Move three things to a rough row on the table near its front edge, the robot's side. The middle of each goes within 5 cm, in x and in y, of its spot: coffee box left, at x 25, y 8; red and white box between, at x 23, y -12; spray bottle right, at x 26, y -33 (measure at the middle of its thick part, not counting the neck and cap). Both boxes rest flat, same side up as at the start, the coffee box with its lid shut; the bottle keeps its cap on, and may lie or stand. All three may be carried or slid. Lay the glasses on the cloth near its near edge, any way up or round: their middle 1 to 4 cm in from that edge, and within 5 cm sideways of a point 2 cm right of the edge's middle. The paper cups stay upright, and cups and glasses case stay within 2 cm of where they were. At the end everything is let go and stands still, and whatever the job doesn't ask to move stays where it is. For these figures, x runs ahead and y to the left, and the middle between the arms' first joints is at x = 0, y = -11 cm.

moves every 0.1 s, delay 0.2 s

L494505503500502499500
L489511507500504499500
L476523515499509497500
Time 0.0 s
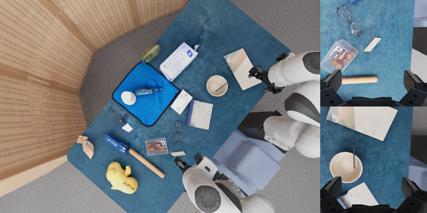C587 R609722291501600501575500434085e699637213 L528719195498600500575501433085e618637118

L466535521499514495500
L453548529497518493500
L443557535496521491500
L437562540495523491500
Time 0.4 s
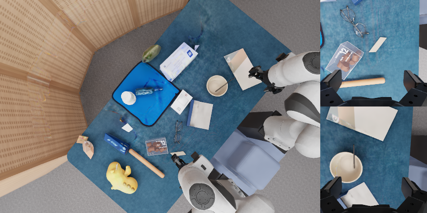C587 R609722291501600501575500434085e699637213 L522724198498600502569503427085e612635122

L434565542495524491500
L433566543495524491500
L434565544496524490500
L437562544497523490500
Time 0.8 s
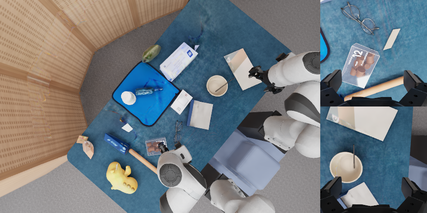C587 R609722291501600501575500434085e699637213 L506739207504600499550497414085e590629140

L439559543498522491500
L451554529499518492500
L462550514500514493500
L477539499501508495500
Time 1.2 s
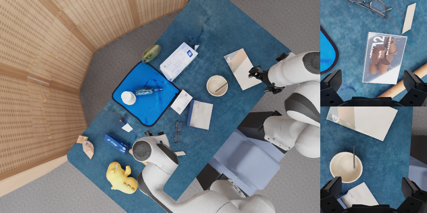C587 R609722291501600501575500434085e699637213 L488757217511599493528490404085e567634160

L487528489502504496500
L495515490502501498500
L499506495502500498500
L501502500
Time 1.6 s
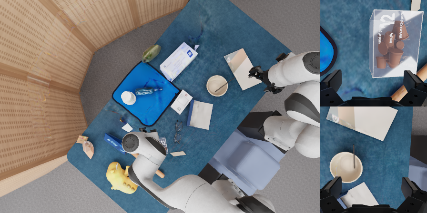C587 R609722291501600501575500434085e699637213 L481769217514599490518488402085e557641169

L503502501503501498500
L503502501503501498500
L503502501
L502502500
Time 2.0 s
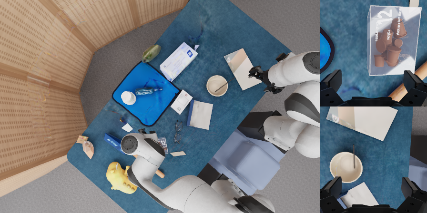C587 R609722291501600501575500434085e699637213 L480769216514599490518488402085e556641169

L501502499
L501502499
L501502500
L501502500
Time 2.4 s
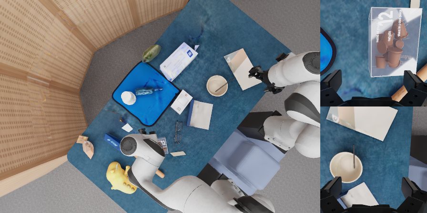C587 R609722291501600501575500434085e699637213 L481769216515598492517490402085e556641169

L501501501
hold
hold
hold
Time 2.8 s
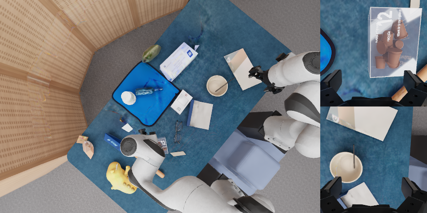C587 R609722291501600501575500434085e699637213 L481770216516598493517490402085e556641169

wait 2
L500502498499499500500
L500504496
L500506494
L500507493498498500500
L500508492498498499500
L499508493498498499500
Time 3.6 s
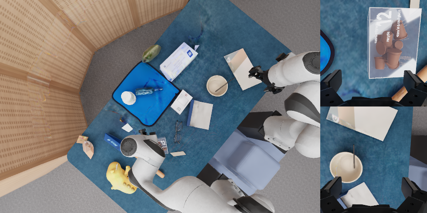C587 R609722291501600501575500434085e699637213 L481770216516598493518490402085e556641169

L498509493497498500500
L499509492497498500500
L499509493497498500500
L499508492497498500500
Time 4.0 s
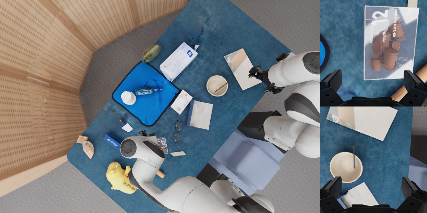C587 R609722291501600501575500434085e699637213 L481772214517598492519489402085e555642168

L498508491497497500500
L498507491497497500500
L498507491497497500500
L498507490497497500500
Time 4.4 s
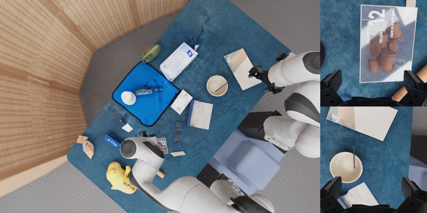C587 R609722291501600501575500434085e699637213 L482774212518598491519488403085e554642169

L498506492497498500500
L498507491497498500500
L499507491497497500500
L499507491497498500500
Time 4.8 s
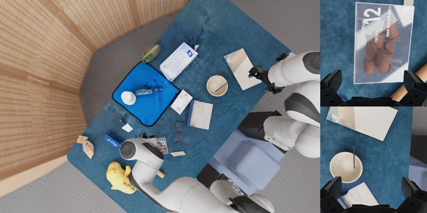C587 R609722291501600501575500434085e699637213 L482775210519598491520487403085e554642169

L499507490497497500500
L498507490497497500500
L498506491497497500500
L498507491497497500500
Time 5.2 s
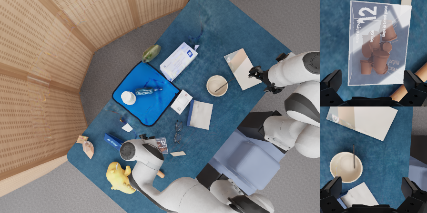C587 R609722291501600501575500434085e699637213 L483776208521597490521486403085e553643169

L498507491497497500500
L499507492497498500500
L499507491497498500500
L499508490496497500500
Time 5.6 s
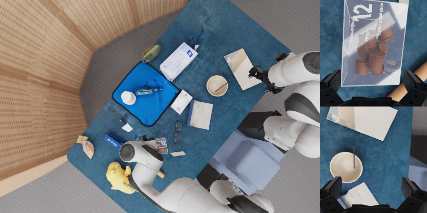C587 R609722291501600501575500434085e699637213 L483778206521597489522485404085e553643168

L499507491496497500500
L498508491496498500500
L498509491496498500500
L498508492496498500500
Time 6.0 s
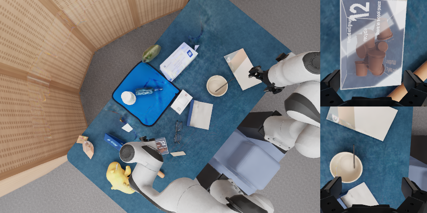C587 R609722291501600501575500434085e699637213 L484779205522597489522483404085e552643169

L498509494500497501500
L498511495503497502500
L499510496505496503500
L500511497507497503500
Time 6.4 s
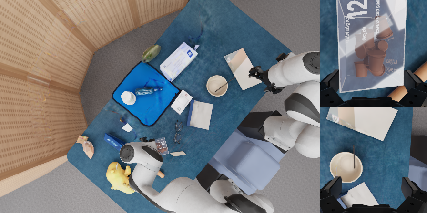C587 R609722291501600501575500434085e699637213 L484781204523597489524483404085e551644169

L502510498509498503500
L503508499509499503500
L504507499508499502500
L504505500507499502500
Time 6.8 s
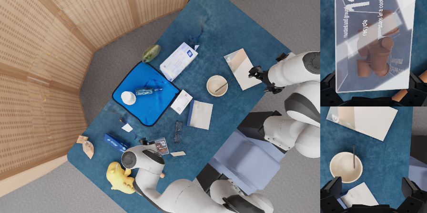C587 R609722291501600501575500434085e699637213 L483785203520598497528492404085e551644168

L504503500505499502500
L504501500503500501500
L504498501
L503497501
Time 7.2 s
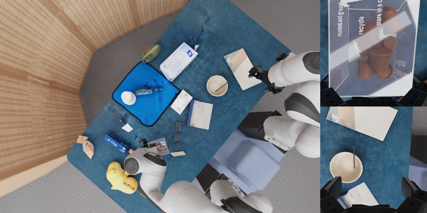C587 R609722291501600501575500434085e699637213 L483788203517598504529499404085e550644167

L502496501
L502496501
L502496501
L502496500
L502496500
L502496500
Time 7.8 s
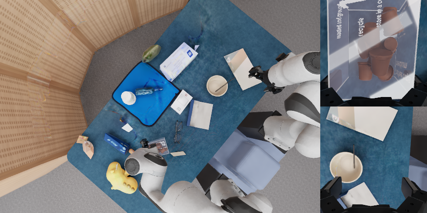C587 R609722291501600501575500434085e699637213 L484788203517598505529500404085e550644167

L502497500
L502498499
hold
hold
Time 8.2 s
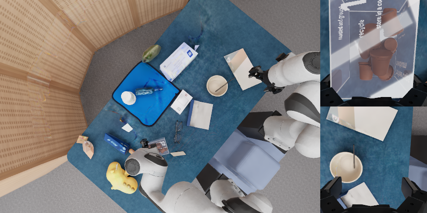C587 R609722291501600501575500434085e699637213 L484787203517598505529500404085e551643166

hold
hold
hold
L499501500500500500460
L499501500500500500460
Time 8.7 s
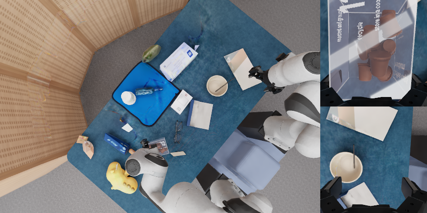C587 R609722291501600501575500434085e699637213 L484787203517598505529500404085e551643166

L499501500500500500460
L499501500500500500460
L499501500500500500460
L499501500500500500460
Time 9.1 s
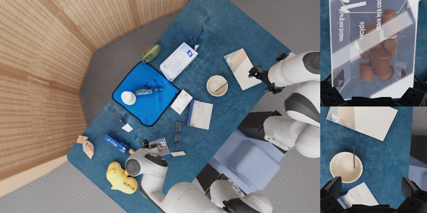C587 R609722291501600501575500434085e699637213 L484787203517598505529500404078e551643166

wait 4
L499492500
L499484500
L504468500
L510454500500501500490
L528455500499513500490
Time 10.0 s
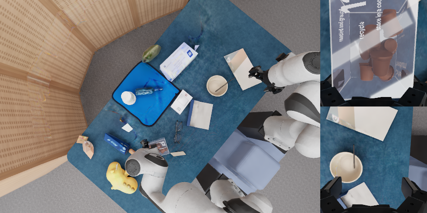C587 R609722291501600501575500434085e699637213 L484786203517598506529500404078e552642165

L544461498499524501490
L563475496498534501490
L575486496497539501490
L580491495497541502490
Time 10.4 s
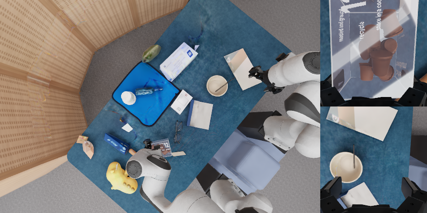C587 R609722291501600501575500434085e699637213 L490775205518598506516503401078e559637161

L579493495497541502490
L576492494498542503490
L573491494499542504490
L572491494500542505490
